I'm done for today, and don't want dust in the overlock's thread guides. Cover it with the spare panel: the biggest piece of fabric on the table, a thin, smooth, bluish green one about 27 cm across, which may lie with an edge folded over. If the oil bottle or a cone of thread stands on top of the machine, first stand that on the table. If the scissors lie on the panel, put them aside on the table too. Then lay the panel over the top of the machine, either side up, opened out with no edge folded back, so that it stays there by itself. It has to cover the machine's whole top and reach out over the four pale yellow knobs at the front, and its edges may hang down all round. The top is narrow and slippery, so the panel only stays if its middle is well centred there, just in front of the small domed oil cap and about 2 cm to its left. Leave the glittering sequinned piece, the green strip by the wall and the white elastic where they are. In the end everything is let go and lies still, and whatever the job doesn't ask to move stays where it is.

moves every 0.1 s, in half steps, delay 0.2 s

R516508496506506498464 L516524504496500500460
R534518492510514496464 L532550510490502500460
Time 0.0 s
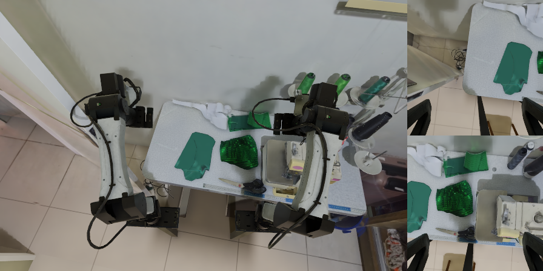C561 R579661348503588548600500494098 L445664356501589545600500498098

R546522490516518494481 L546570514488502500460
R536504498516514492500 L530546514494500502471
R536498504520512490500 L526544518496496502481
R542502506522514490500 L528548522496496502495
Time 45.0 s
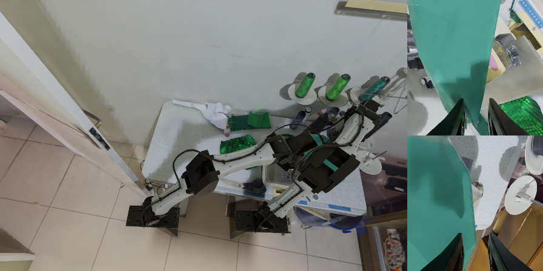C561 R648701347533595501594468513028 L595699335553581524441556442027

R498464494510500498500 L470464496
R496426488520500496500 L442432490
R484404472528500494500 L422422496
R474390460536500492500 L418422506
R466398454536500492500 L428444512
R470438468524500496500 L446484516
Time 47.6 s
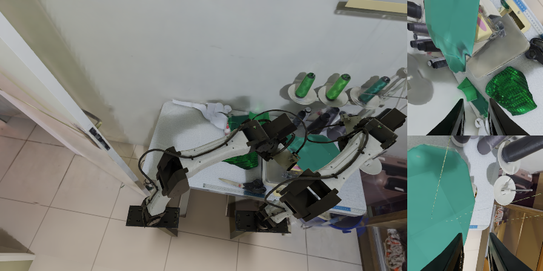C561 R638676335537588528592461501028 L573681337553581524441556442027

R504500502
R504498502
hold
hold
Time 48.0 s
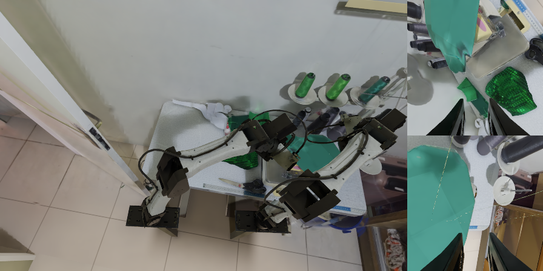C561 R638676335538588529592461501028 L573681337553581524441556442027

hold
hold
hold
hold
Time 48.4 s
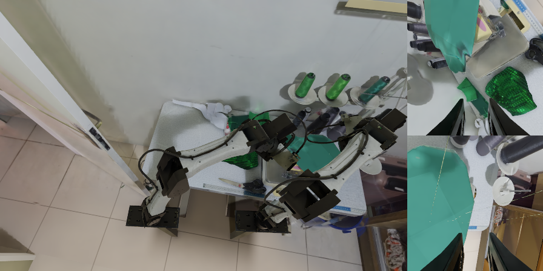C561 R638676335538588529592460501028 L573681337553581524441556442027

hold
hold
hold
hold
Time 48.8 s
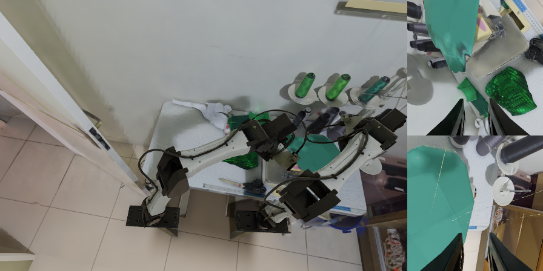C561 R638676335538588529592460501028 L573681337553581524441556442027

hold
hold
hold
hold
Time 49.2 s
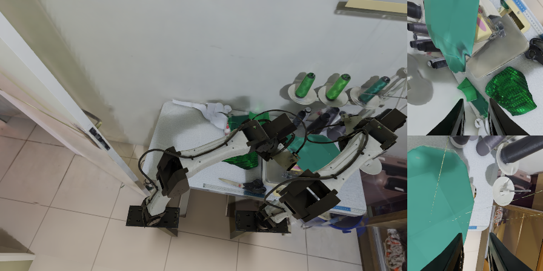C561 R638676335538588529592460501028 L573681337553581524441556442027

done
